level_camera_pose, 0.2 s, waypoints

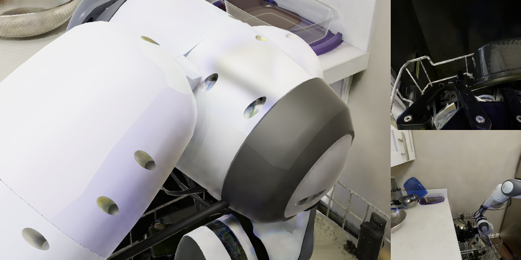R -67 761 758, -44 35 82, 90 14 42, 36. Camera 568, 0 57 82, 100 0 0
R483690439456535582590514542036

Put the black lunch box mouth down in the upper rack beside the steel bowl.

R484689437455534582589515543036
